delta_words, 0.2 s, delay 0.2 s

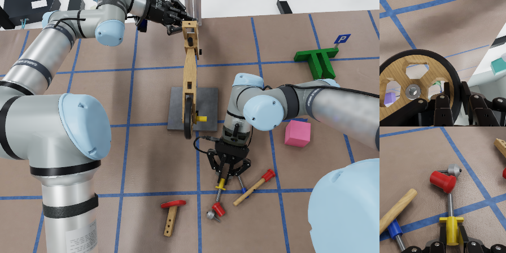R 59 785 169, -21 71 -67, -95 0 30, 19. L -29 650 680, 83 55 10, 5 -24 97, 18. Camera 801, -5 91 41, 100 6 0

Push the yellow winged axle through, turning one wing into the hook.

R up 17 near 1 close 18 L right 0 tipaway 0 close 17
